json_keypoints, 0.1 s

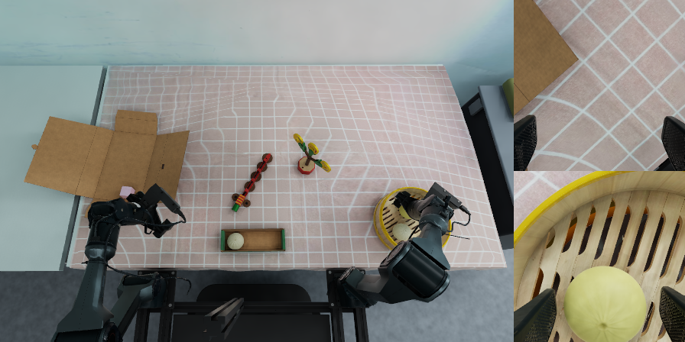R 227 -511 56, 21 -21 -95, -68 -73 0, 73. L 197 268 136, 18 -18 -97, -70 -71 0, 89. Camera 6 -21 1016, 35 0 -94, 0 -100 0
{"right": {"points": [201.1, -486.5, 170.4, 258.7, -477.0, 55.7, 195.0, -545.1, 56.0]}, "left": {"points": [175.2, 290.1, 252.0, 158.7, 229.4, 136.1, 235.8, 307.0, 136.1]}}

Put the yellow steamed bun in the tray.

{"right": {"points": [200.5, -484.8, 167.5, 246.5, -486.4, 52.8, 205.9, -530.3, 52.7]}, "left": {"points": [175.1, 290.1, 252.0, 158.3, 229.0, 136.1, 236.1, 307.3, 136.1]}}
